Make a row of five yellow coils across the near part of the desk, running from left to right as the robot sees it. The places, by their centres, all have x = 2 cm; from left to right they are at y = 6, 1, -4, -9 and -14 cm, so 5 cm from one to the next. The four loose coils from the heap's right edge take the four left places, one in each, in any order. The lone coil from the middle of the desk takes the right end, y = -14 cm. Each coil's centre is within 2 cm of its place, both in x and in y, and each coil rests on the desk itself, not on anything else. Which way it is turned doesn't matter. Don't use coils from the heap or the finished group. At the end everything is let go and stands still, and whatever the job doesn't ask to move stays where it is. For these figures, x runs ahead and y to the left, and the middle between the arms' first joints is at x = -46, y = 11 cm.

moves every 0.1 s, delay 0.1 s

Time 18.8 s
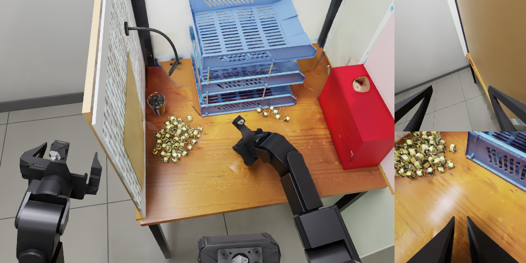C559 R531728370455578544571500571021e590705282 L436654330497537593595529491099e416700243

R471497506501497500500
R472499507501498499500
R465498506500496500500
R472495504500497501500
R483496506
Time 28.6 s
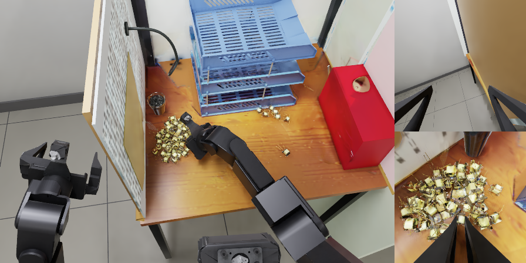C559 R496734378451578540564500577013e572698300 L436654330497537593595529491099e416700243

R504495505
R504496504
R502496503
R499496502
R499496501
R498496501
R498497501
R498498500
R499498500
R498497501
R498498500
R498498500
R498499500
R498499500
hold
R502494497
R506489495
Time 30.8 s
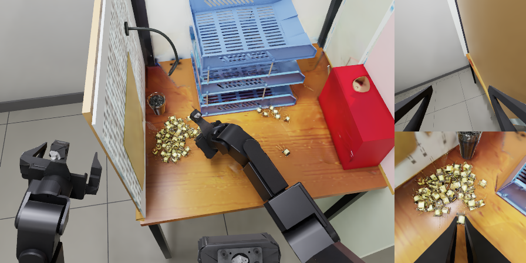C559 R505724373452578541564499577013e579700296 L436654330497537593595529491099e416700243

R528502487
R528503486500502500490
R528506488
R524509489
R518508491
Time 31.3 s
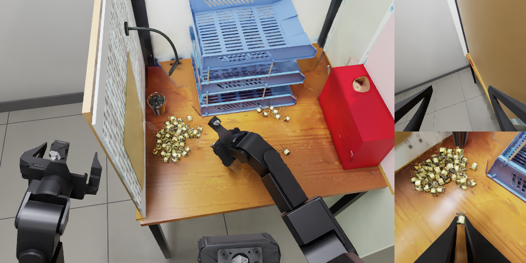C559 R517724368453577543566499575013e588702288 L436654330497537593595529491099e416700243

R520510491499502500490
R515510494
R508510495
R505511496
R507514495
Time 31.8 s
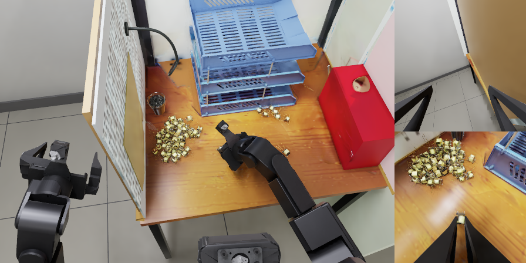C559 R521726366453577544567499574013e592703284 L436654330497537593595529491099e416700243

R509517495
R508515496
R508516497
R507518496
R507519496498500498490
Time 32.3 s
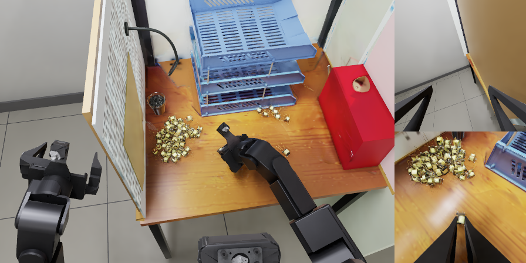C559 R522728365451576544567500574013e593703283 L436654330497537593595529491099e416700243

R507517496498500497490
R508514497498501497490
R507511497498501498490
R506511496
R506511496
R506511496
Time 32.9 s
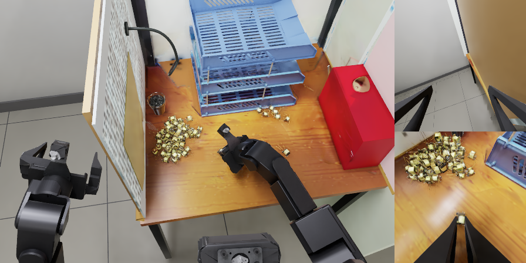C559 R522730365452576544567500574013e593703283 L436654330497537593595529491099e416700243

R505509498
R503505499
R501502500
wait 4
R500502500
R500504500
R500505499
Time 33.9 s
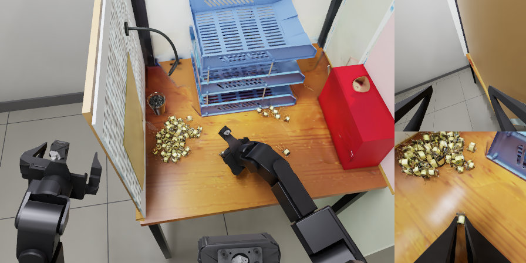C559 R524732365453577543568500574013e593703282 L436654330497537593595529491099e416700243

R500504499
R499502499
hold
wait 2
R499500500500500500514
R499500500500500500512
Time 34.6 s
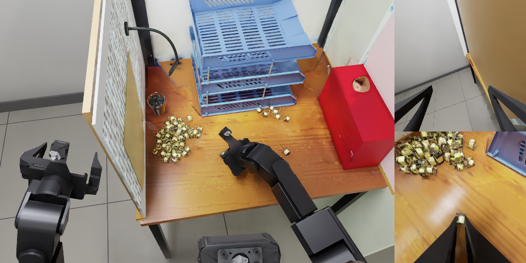C559 R524734365453577543568500573013e593703282 L436654330497537593595529491099e416700243

R499500500500500500510
hold
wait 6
R500493500
R501487499
R495479500
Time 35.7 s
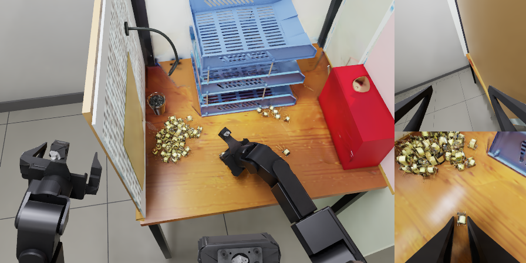C559 R524734364454578542568500574023e593703282 L436654330497537593595529491099e416700243

R489474502
R476475504502499503500
R463476507503498504500
R455482506503498503500
R460491504
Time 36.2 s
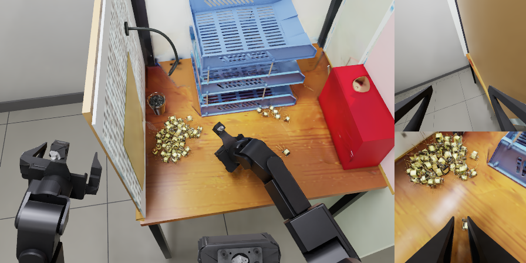C559 R518728366455578543569500573023e589704284 L436654330497537593595529491099e416700243

R468498502
R480498502
R483496503
R483495503
R480494502
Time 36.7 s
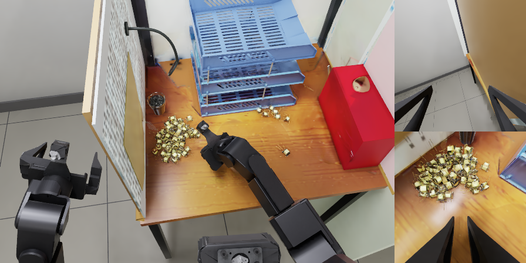C559 R508728367455579543569500573023e581704288 L436654330497537593595529491099e416700243

R482494502
R486495502
R490495502
R489494501
R487494502
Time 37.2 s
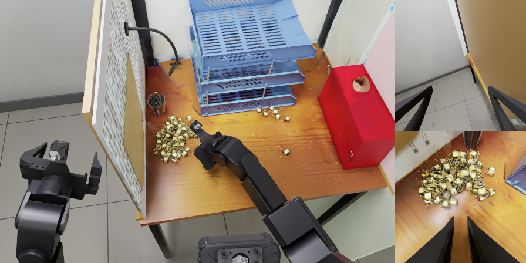C559 R504729367455579542568500573023e577704289 L436654330497537593595529491099e416700243

R485493502
R487493501
R491494501
R494494501
R494494501
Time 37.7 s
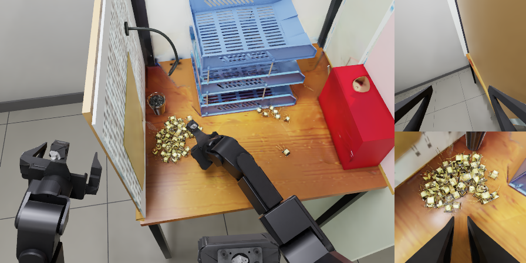C559 R501729367455578542568500573023e575704290 L436654330497537593595529491099e416700243

R494493501
R494493501
R495494501
R496496500
R498498500
R498498500
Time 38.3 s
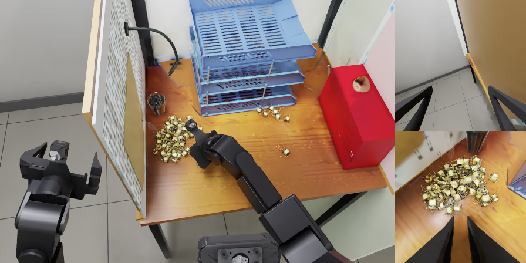C559 R500728368454578543568500573023e575703291 L436654330497537593595529491099e416700243

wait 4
R500501501501492499500
R500502503501484497500
R506505508501482495500
R515510511501483494500
R514512507501484493500
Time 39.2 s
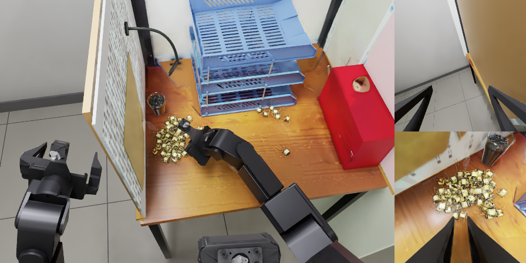C559 R496725368446577534548496587023e577698298 L436654330497537593595529491099e416700243

R512511506501484493500
R510510505501483494500
R512510508500483494500
R513510508500483494500
R513510508500484494500
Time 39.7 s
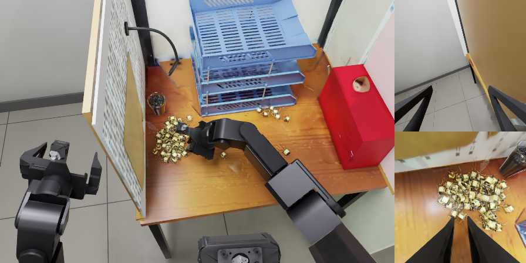C559 R495726369442580517515490598023e580687310 L436654330497537593595529491099e416700243

R514510508501484493500
R514511508501484493500
R512509508501484493500
R511508507501484493500
R505507505501483494500
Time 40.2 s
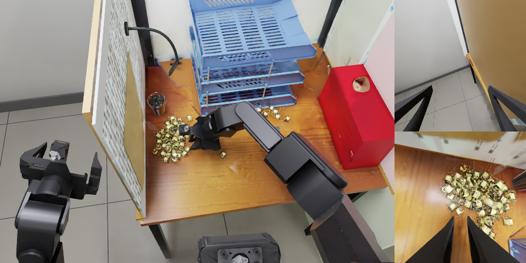C559 R498728371445583501481487597023e577673323 L436654330497537593595529491099e416700243

R502506504501483495500
R504506505501483494500
R507507507502483493500
R507506506501491494500
R507506504500498496500
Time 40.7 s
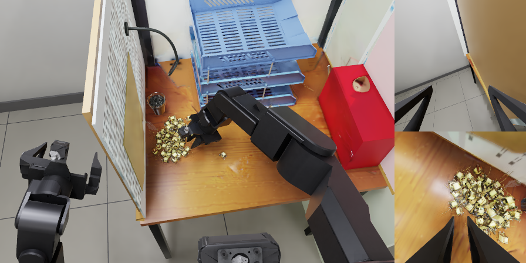C559 R498728372453587487450486586023e567656332 L436654330497537593595529491099e416700243

R505505500
R505505500
R504504500
R504504500
R503503500
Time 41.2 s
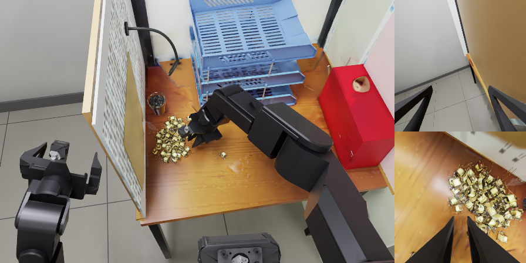C559 R498729373454588486449487585023e564653333 L436654330497537593595529491099e416700243

R503502500
R502502500
R502502500
hold
R501501499
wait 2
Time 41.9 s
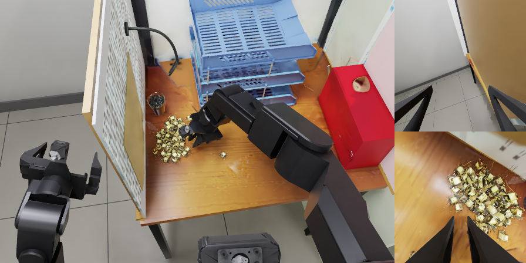C559 R499729373454588486450487585023e564654333 L436654330497537593595529491099e416700243

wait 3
R498502498
R497505497
R496506495
R496505495
R496502497
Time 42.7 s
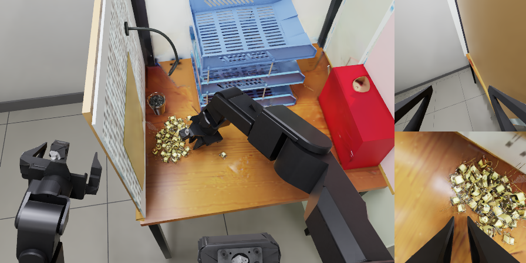C559 R499732372455588486450488586023e564655332 L436654330497537593595529491099e416700243

R493500496
R490500496
R490499495
R488498495
R488498495
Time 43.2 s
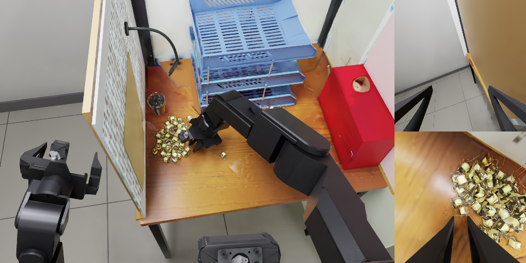C559 R499733371456589486450488586023e564656332 L436654330497537593595529491099e416700243

R489497496
R491498496
R494497498
R493497498
R494497498
R494497498
R494497498
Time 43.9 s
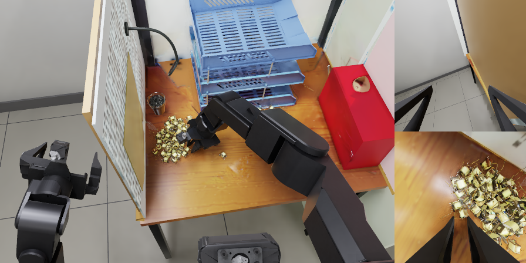C559 R497733371455588486450488586023e563657332 L436654330497537593595529491099e416700243

R496498498
R498499499
hold
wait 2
R499500501500499500500
R499501501500497500500
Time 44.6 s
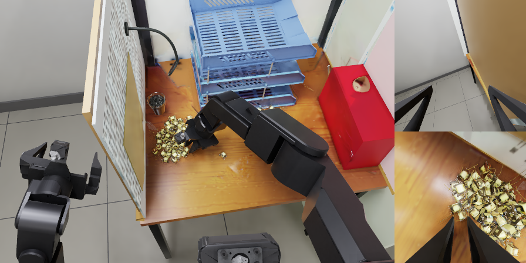C559 R496733370454588485449488585023e563656332 L436654330497537593595529491099e416700243

R499500502501496499500
R504501505502496497500
R504502505502496497500
R504501504502497497500
R505501504501499497500
